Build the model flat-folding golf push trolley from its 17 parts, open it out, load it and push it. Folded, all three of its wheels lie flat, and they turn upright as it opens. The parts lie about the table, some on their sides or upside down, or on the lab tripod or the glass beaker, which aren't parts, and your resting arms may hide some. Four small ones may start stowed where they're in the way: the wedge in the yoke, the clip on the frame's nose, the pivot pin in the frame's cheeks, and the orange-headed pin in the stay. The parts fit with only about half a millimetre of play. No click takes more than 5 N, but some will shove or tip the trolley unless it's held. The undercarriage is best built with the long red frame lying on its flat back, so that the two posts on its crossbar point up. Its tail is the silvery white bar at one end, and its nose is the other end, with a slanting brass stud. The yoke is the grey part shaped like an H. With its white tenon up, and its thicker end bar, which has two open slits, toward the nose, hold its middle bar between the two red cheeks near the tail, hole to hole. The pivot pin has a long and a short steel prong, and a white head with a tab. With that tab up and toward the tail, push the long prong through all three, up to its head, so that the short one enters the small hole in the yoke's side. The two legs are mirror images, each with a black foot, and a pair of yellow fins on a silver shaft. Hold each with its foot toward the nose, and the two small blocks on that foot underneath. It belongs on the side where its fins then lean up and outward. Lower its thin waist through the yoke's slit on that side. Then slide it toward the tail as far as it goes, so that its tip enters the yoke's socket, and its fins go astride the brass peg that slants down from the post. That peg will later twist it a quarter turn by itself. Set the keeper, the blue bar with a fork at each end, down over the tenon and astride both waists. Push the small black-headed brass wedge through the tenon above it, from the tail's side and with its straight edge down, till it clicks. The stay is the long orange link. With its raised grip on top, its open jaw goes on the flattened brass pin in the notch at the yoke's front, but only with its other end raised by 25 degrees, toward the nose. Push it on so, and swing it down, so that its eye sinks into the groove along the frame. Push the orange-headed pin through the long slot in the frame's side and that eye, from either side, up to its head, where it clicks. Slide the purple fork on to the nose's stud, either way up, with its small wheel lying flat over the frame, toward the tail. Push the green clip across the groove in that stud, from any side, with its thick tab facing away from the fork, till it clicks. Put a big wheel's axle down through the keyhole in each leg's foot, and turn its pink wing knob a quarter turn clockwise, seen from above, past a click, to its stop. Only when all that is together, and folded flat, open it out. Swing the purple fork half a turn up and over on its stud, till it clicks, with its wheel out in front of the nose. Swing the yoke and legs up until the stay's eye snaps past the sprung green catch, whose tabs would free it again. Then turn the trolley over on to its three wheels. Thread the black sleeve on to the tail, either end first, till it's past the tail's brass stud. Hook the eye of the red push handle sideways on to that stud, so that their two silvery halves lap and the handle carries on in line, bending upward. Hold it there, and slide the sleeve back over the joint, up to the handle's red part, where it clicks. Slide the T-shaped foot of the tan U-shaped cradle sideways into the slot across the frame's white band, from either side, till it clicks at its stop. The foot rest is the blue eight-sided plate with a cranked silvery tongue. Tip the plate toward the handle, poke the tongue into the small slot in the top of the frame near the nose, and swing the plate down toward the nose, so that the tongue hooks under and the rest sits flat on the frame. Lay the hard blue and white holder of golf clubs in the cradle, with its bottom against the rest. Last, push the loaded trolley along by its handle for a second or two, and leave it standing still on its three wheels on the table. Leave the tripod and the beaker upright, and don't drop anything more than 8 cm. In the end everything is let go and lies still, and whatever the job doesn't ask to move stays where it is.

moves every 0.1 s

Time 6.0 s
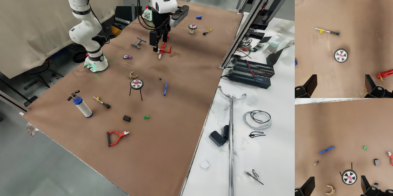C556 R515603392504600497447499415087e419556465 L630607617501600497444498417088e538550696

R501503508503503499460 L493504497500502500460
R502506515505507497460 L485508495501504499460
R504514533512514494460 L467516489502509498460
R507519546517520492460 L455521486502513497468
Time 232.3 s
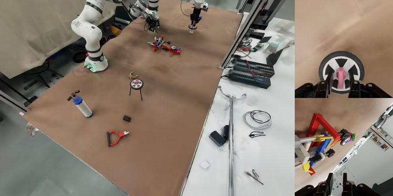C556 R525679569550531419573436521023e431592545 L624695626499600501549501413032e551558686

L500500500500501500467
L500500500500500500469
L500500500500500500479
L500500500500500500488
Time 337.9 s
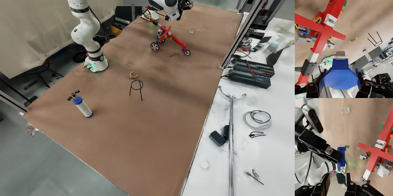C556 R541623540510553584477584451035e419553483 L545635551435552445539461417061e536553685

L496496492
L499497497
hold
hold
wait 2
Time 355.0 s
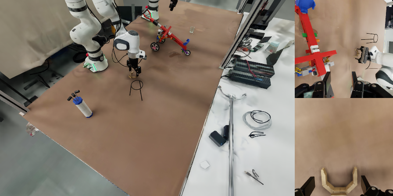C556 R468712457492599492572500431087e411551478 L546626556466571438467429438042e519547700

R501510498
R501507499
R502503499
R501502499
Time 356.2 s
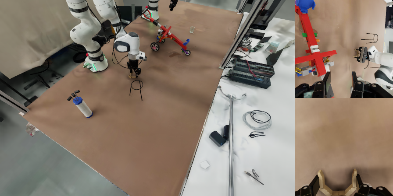C556 R468714456492599492572500431069e413551476 L546626556466571438467429438042e519547700

R500501500500500500460
hold
R500492501
R500483501
R507466511503499499490
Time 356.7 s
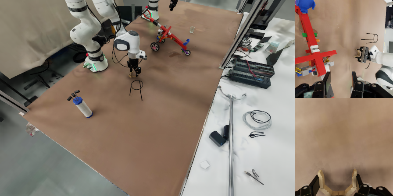C556 R469710456493599492572500431069e409550479 L546626556466571438467429438042e519547700

R514455521506498497490
R524456536509497496490
R528462542510497496490
R533468544511497495490
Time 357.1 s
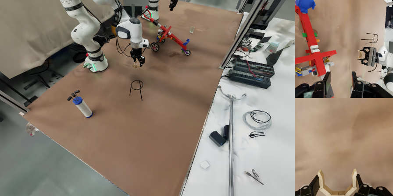C556 R480693471499600503575502434069e395547487 L546626556466571438467429438042e519547700

R533467544511497495490
R532466544510497495490
R532467545510496494490
R533468545510496494490
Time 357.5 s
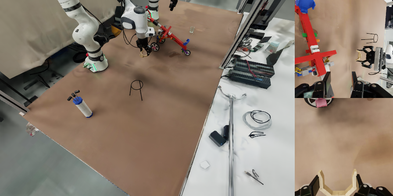C556 R494679489508598517578505438069e392547489 L546626556466571438467429438042e519547700

R532468544511497494490
R533466544510497494490
R533468544510497494490
R533469545510496494490
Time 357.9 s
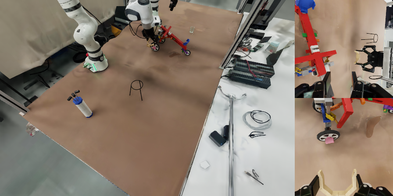C556 R509665507516594531581505442069e393547489 L546626556466571438467429438042e519547700

R534468546510496494490
R534467545510497494490
R533467545510497493490
R533467545510497493490
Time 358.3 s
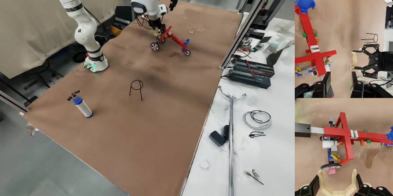C556 R523652525523587544584505446069e399548489 L546626556466571438467429438042e519547700

R534468544509497493490
R535467545509497493490
R534467545509497493490
R532468543509497493490
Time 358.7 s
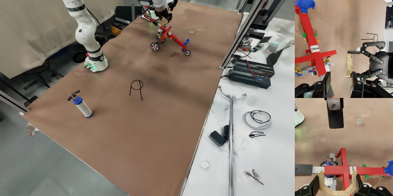C556 R536640541529579554586503449069e406549490 L546626556466571438467429438042e519547700

R532469542508497493490
R523478530506498494490
R515485520504499496490
R504493508502499498490
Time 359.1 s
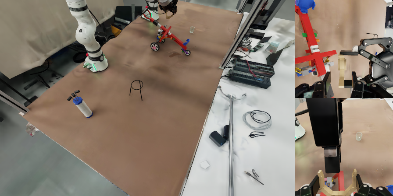C556 R546631554533572561587500452069e412551492 L546626556466571438467429438042e519547700

R501496505
R499498502
R498498502
R498497502
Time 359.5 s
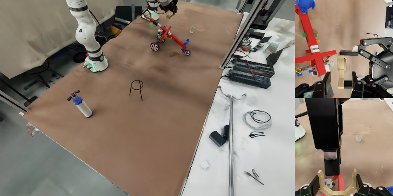C556 R546631554533572561588500452069e413551492 L546626556466571438467429438042e519547700

R498497502
R499498502
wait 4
L499503497
L497507494
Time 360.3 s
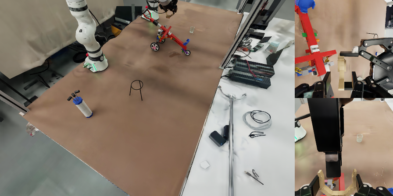C556 R546630555533571562588500452069e412551492 L546626556466571438467429438042e519547700

L493516485
L491522478501499499500
L492519480
L496512486
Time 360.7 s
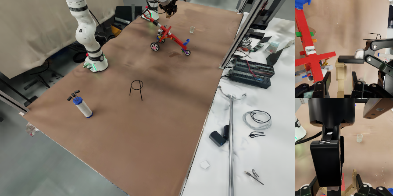C556 R546630555533571562588500452069e412551492 L542634549466571439467430437042e522548693

L499505494
L499504495
L500503496
L501501497
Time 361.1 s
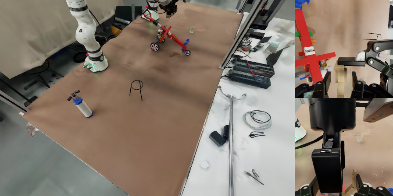C556 R546630555533571562588500452069e412551492 L541635548466572439467430437042e523549692

L501500498
hold
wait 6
L500500500500500500460
L500500500500500500460
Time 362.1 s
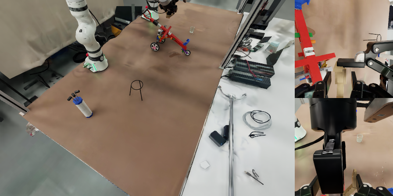C556 R546630555533571562588500452069e412551492 L542635547467572439467430437036e523549691

L500500500500500500460
L500500500500501500469
L500500500500500500478
L500500500500500500479
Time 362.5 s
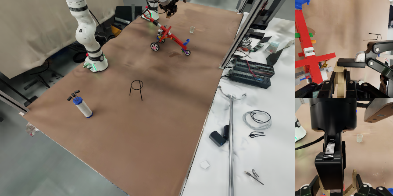C556 R546630555533571562588500452069e412551492 L542635547467572439466430437021e523549691

L500500500500500500479
L500500500500500500479
R499500500500500500514
R499500500500500500512
R499500500500500500512
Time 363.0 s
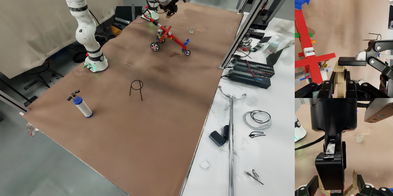C556 R546630555533571562588500452078e412551492 L542635547467572439466430437021e523549691

R500500499500500500506
hold
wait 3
R497494495 L502506505
R494488490 L505512510
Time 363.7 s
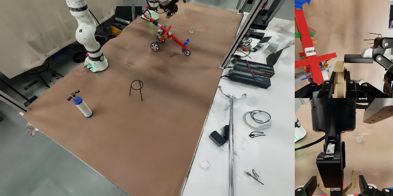C556 R546628553533571562588500452081e411550491 L542637548466572439466430436021e524549691

R487486475503500502500 L509518511502513493490
R482488464506501504500 L511518508505526486490
R483514459511501506500 L515519502508533485490
R485537465515501508500 L517522500508535485490
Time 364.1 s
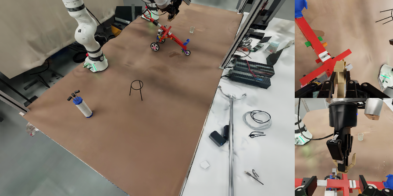C556 R539629539530566569586513451081e406549488 L547646552462583459431445453021e530552684

R490555469516501509500 L514522500508537488490
R492551469516500509500 L514520500508537490490
R492546471515499509500 L515520499507538493490
R491549472515499510500 L514521499507539495490
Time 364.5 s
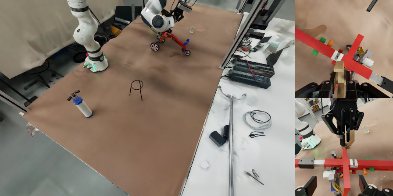C556 R534651526521551583583536456081e418553483 L552656553460591491409459496021e542563669

R496544487511500508500 L511521499507539499490
R500536501508499505500 L512520499507539501490
R503517509503499502500 L504522498505528502490
R503505506 L495524497504518501490
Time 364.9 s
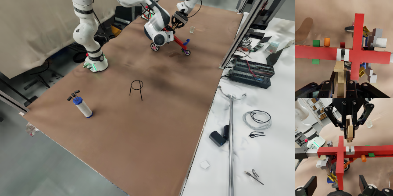C556 R533664525518544588580545461081e430558480 L555667553461590518417457536021e549581653

R502498501 L492514499501509501490
L497504500
R500502500 L502497501
L499498502
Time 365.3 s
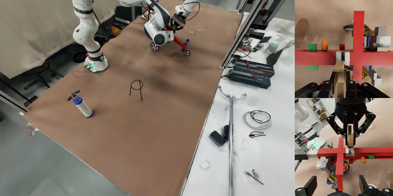C556 R533663525518544588580545461081e429558480 L554669552461590521419456539021e549584651

L498499501
hold
hold
hold
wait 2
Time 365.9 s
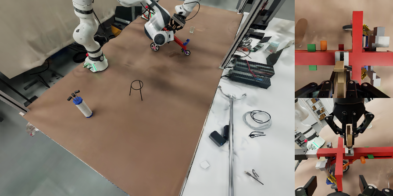C556 R534663525518544588580545461081e430558480 L553669552461590521419456539021e549584651

hold
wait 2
R500503505500500500460
R501505509500501500460
R502506512500501500460
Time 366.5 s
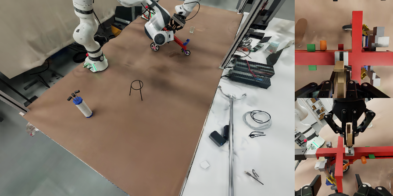C556 R534665527518545588580545461063e430558481 L553669553461590521419456539021e549584651

R502504510500501500470
R501503508501500500480
R502503507501500500490
R502503506
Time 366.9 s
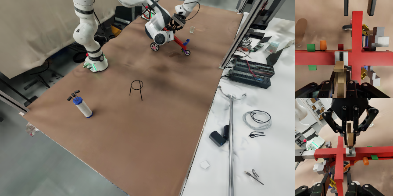C556 R534666531517544588580546461037e431559481 L553669553461590521419456539021e549584651

R502502506
R501501504
R501501503
R501501503
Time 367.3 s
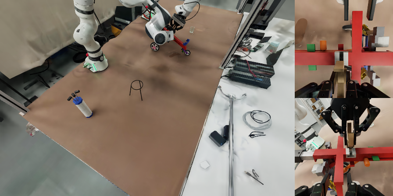C556 R534667532517544588580546461037e432560482 L553669553461590521419456539021e549584651

R501501503
R501500502
hold
hold
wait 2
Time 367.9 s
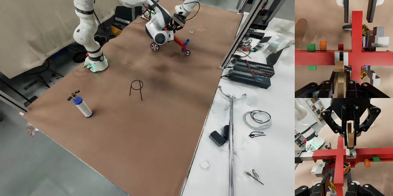C556 R535667533517544588580546461037e432560482 L553669553461590521419456539021e549584651

hold
hold
R500500499500500500462
R500500500500500500462
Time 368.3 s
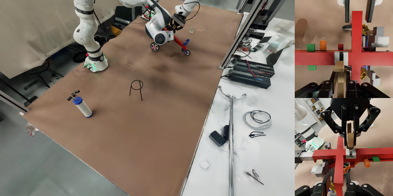C556 R535667533518544588580546461034e432560482 L553669553461590521419456539021e549584651

R500500500500500500466
R500500500500500500476
R500500500500500500481
R500500500500500500481
R500500500500500500481
hold
L500499500
L500498501499501501490
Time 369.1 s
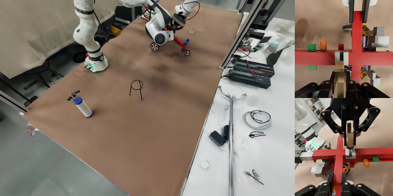C556 R535667533518544588580546461019e432560482 L553669553461590521419456539021e549584651

L499499499
L498500497
L497501495
L498500495
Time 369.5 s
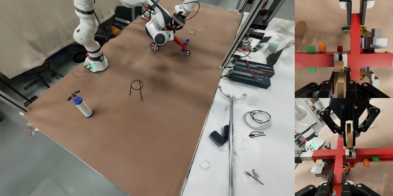C556 R535667533518544588580546461019e432560482 L553669552460590520420456541021e549584651

L500500497
L500500498
hold
L499501499
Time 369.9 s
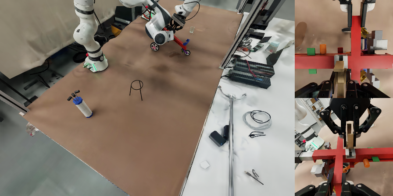C556 R535667533518544588580546461019e432560482 L552669551460590520420456541021e549585650

hold
L499499500
L500499499
hold
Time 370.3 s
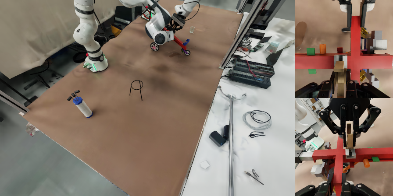C556 R535667533518544588580546461019e432560482 L552669551460590520420456540021e548585650

hold
L500501499
L498500496
L497500494
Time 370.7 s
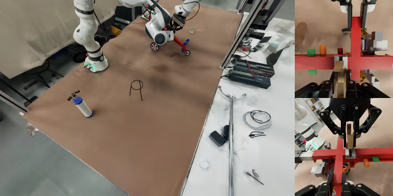C556 R535667533518544588580546461019e432560482 L552669550461590520420456540021e548586649

L497500493
L498500495
L498500495
L498500495
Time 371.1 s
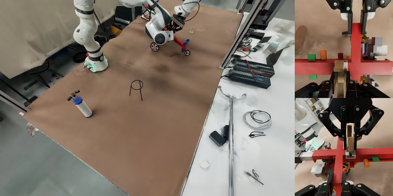C556 R535667533518544588580546461019e432560482 L551669548460590520420456540021e548588648

L497500494
L497500494
L497500494
L497500495
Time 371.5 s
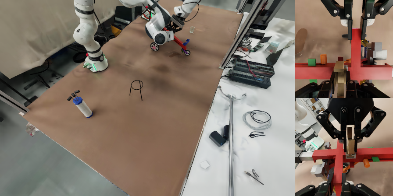C556 R535667533518544588580546461019e432560482 L550669546461590520420456540021e547591646

L498500497
L499500498
L499500498
L499500498
L499500498
L499500498
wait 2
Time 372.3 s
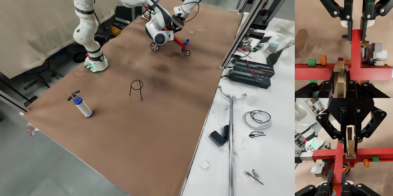C556 R535667533518544588580546461019e432560482 L550669545461590521420456540021e547592645

hold
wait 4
R500500501500500500514 L499500499499499500514
R500499501500500500511 L499499499499499500511
R500499501500500500511 L499499499499500500511
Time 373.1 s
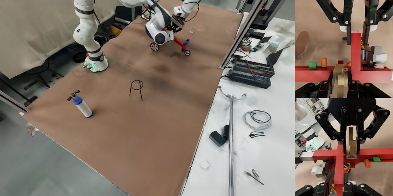C556 R535667534517544588580546461028e432560482 L549669544460590519420456540029e547591645

L501500504501501500505
R500501497 L503500503
L502500501
hold
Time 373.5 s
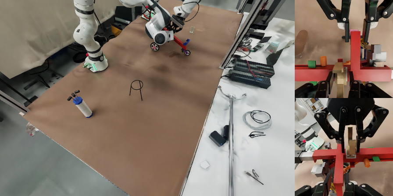C556 R535667533518544588580546461030e432560482 L549669545460590520420456540032e547591645

hold
hold
R499496492500500500540 L503492499
R497492485500500500540 L507485497
R486489467500500505540 L509466496499499499500
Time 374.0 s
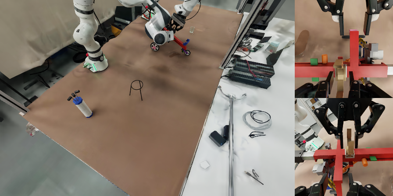C556 R534665528518544588579547460047e431559481 L551664544461590519420456541032e547591646

R477490455500500510531 L507455496497499497500
R468494448501501515521 L492460503495500495500
R479498471501500510512 L481478512495500494500
R477503473500500511500 L468486519492499492500
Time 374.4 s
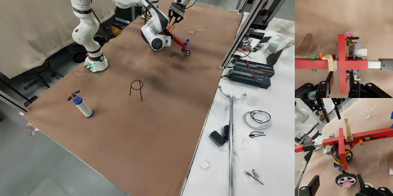C556 R524663511512545588570560460073e426557476 L547650545468594513417466544032e543578653

R486503486499500508500 L477489516493499494500
R476501467499500511500 L469482521492499492500
R468502459500501516500 L460482523489498490500
R459504449499501518500 L448479530486498487500
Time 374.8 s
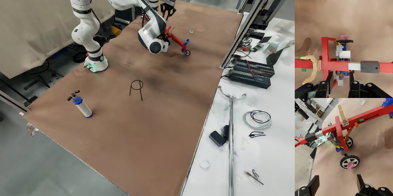C556 R513664497504548588556572458074e424556473 L532641553481598499413484546032e531559672

R460503449499502518500 L448477534487499487500
R462504452498501519500 L452480529488499488500
R463503452498501518500 L454482526488498488500
R463504449497502518500 L454481529488498487500
